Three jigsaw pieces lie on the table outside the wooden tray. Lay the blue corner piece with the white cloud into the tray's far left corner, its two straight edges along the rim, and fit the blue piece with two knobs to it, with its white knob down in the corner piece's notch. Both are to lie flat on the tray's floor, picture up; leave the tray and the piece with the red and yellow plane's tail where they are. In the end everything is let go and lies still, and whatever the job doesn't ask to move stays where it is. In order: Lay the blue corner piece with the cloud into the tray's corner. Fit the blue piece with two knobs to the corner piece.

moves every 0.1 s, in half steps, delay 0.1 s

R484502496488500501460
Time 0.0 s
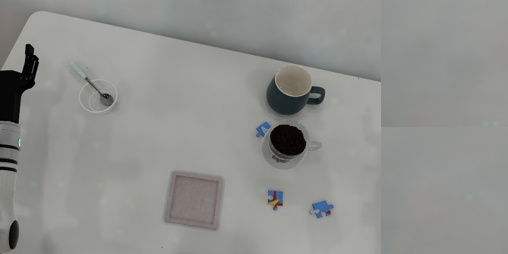C566 R589629326507464593598484486062e568616223 L415651358499484599600495501062e424616255

R466504491476500503460
R446514476455500504460e504502312
R431520467441500506476e482490322
R420526464433500506488e456488355
R417530463429500507500e426496396
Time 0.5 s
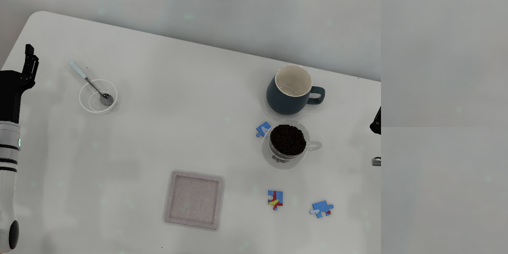C566 R578631325507489599598484491006e568618198 L415651358499484599600495501062e424616255

R420538464430500509500e403508450
R435540466431502505500e397520501
R429544470432500510500e418526550
R429542474434500508500e467526590
R435542476436500507500
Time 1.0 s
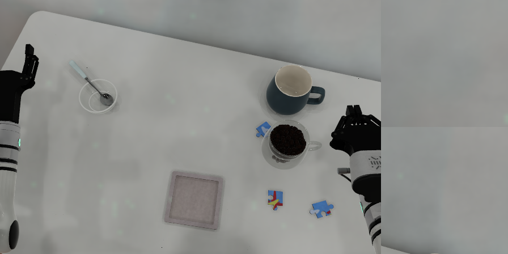C566 R562640319506542591599487500003e553619194 L415651358499484599600495501062e424616255

R445538480437500505500
R444538486439498504500e536488668
R442532493445494505500e538466660
R459532493447494502500
R462534492447496502500
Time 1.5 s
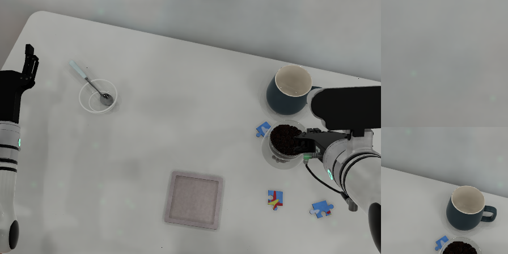C566 R549652314503584555600494504003e557618229 L415651358499484599600495501062e424616255

R463532494445496505500
R467532493445496505500e513418608
R470540496465498501500e515446562
R475548501485498500500
R480548495494498502500
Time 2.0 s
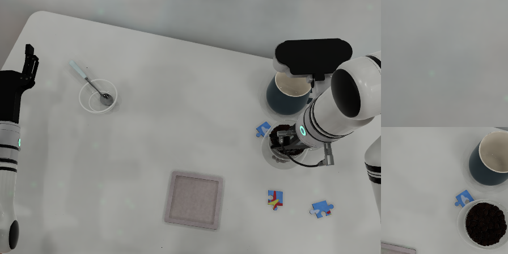C566 R542663312499599517600500507003e558604252 L415651358499484599600495501062e424616255

R486536495
R496518499e510500497
R498506499e513496501
hold
hold
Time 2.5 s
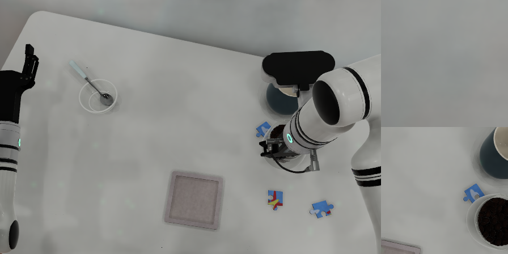C566 R539669311499599515600500507003e558605251 L415651358499484599600495501062e424616255

hold
hold
R492502508503516503500
R486502516506530507500
R474506526510546512500
R468510534512562515500e486508494
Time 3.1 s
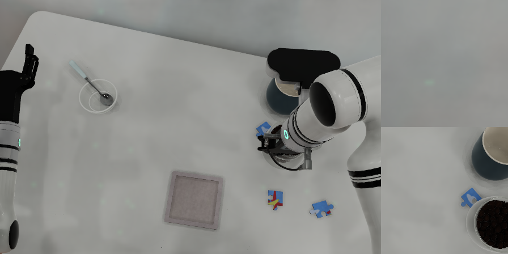C566 R538669313498598518599504491003e556606251 L415651358499484599600495501062e424616255

R466516534514564515500e488508493
R472516533514564515500
R478520533512564515500
R476524532512564515500
R477528531514566515500e476504496
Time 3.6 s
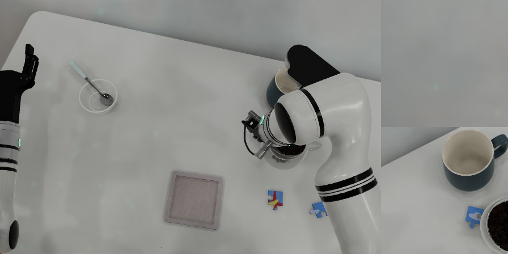C566 R532673323500595532574521436003e550608249 L415651358499484599600495501062e424616255

R477528531514564515500e484498502
R490530532512562515500
R493532533514564513500
R490534530511550511500
R493530529510536508500
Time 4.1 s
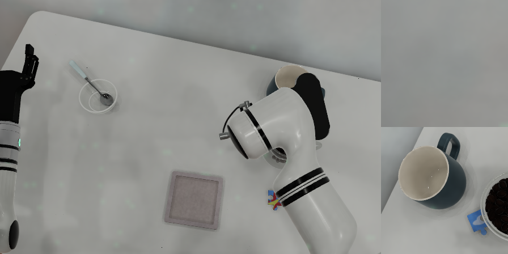C566 R528682330509591540520538410003e544607250 L415651358499484599600495501062e424616255

R498524523505518503500
R498518517
R499508511
Re507490511
Re508492508
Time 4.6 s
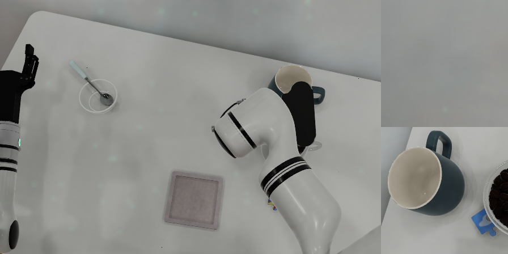C566 R528687334512590542508541409003e542604253 L415651358499484599600495501062e424616255

R501498502
R501498502
hold
hold
hold
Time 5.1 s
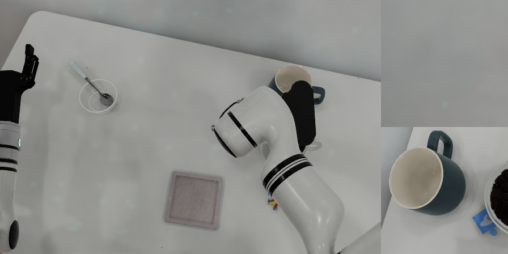C566 R528686335512590542508541409003e543603254 L415651358499484599600495501062e424616255

R503504503502504501500
R506508507505510503500
R507510504505508503500
R507510502505508503500
R508510506507510504500e516498504
R508512506507510504500e516494506
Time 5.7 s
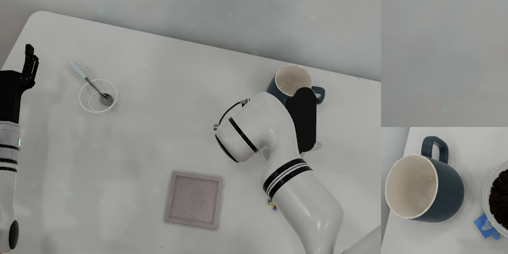C566 R529688336513588545501545411003e543604254 L415651358499484599600495501062e424616255

R515510508507512502500
R512510507507512502500
R504506505505506503500
R503508503505506503500
R509510504507512504500e507496504
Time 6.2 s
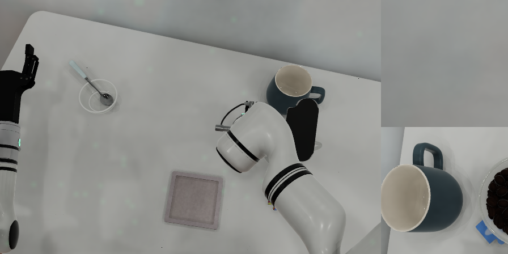C566 R531690338515586549492550414003e544604254 L415651358499484599600495501062e424616255

R509512504507512504500e507496504
R512510507507512504500
R511508509509512504500
R505510505509512504500
R507512502507512504500
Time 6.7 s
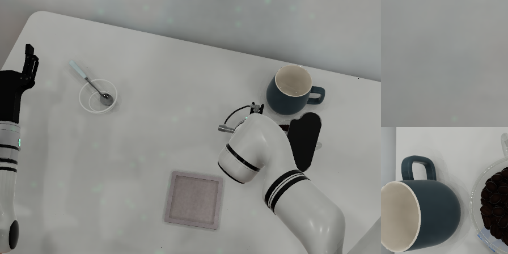C566 R534693339517583554479556420003e544604254 L415651358499484599600495501062e424616255

R507514502507512504500e495496504
R507512504509512504500e493494506
R504504505507506502500
R505506503
R507510502
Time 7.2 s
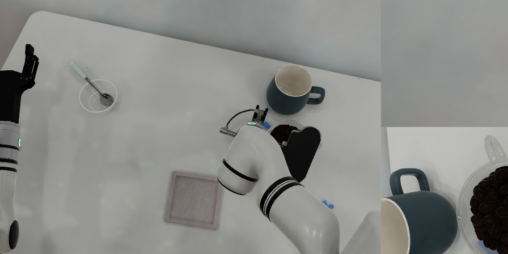C566 R535695340520580557471560426003e543604254 L415651358499484599600495501062e424616255

R509510502
R501506502
R498506499
R496506499
R498506501e490490509
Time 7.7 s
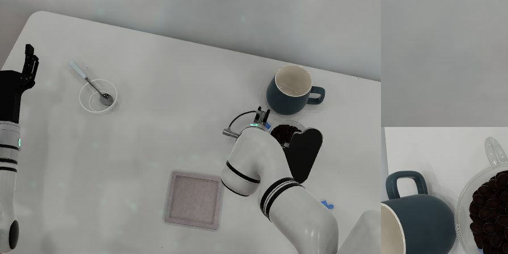C566 R537697340520580557471561426003e542603254 L415651358499484599600495501062e424616255

R496504501e492490508
R499500502
R502502501
hold
R500504500
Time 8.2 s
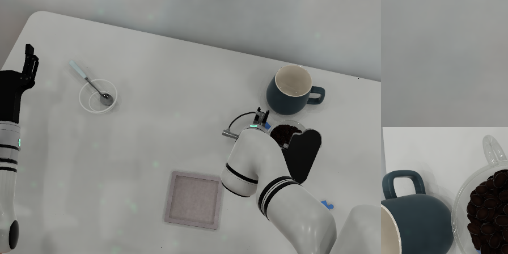C566 R537698340520580557471561426003e540602255 L415651358499484599600495501062e424616255

R496504499
R496504499
R496504499
R500500500
hold
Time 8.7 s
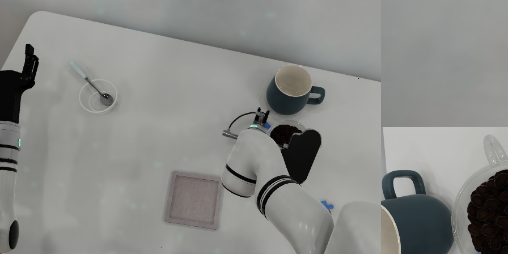C566 R537699341520579557472561426002e540601255 L415651358499484599600495501062e424616255

hold
R504502499
hold
hold
hold
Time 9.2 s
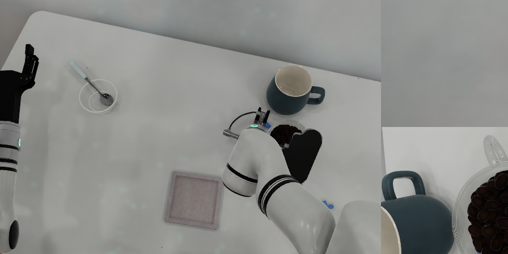C566 R537699341520580557471561426002e540601256 L415651358499484599600495501062e424616255

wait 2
R498504499
R498506499
R498504499500500500505
R498502499500500500505
R497500497500500500505
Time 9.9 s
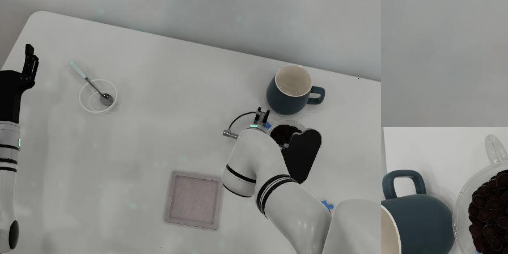C566 R537699341520579558472561426001e539601256 L415651358499484599600495501062e424616255

R496500495500500500505
R496502495500500500505
R496504495500502500505
R494504493500502500505
R489504489498498501505
